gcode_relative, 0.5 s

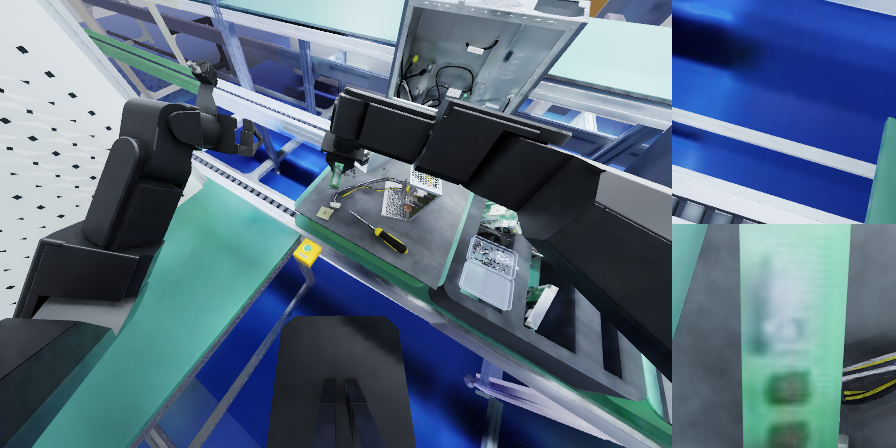R 620 15 107, 13 15 -98, -18 -97 -17, 25. L 613 242 212, 74 -20 -64, -27 -96 0, 93. Base. Camera 218 24 485, 51 -1 -86, 0 -100 0

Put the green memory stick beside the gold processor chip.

T1 G91 G1 X-5.0 Y64.5 Z-72.3 A-1.0 B1.6 C1.1 S7.7
T2 G91 G1 X0.0 Y0.0 Z0.0 A0.0 B0.0 C0.0 S94.1
M100 (base) 0.0 0.0 0.2
